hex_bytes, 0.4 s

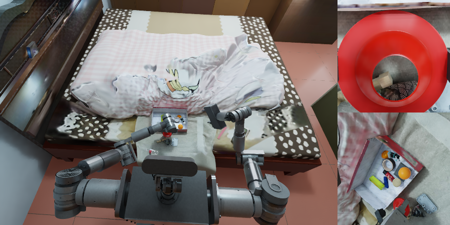R 270 991 639, -23 82 53, 45 57 -68, 80. L 12 1210 626, 2 99 15, 100 -1 -6, 65. Camera 1263, 2 83 56, 100 -2 0

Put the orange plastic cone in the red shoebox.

800800800800800800008AF99304F56F4A18AED507
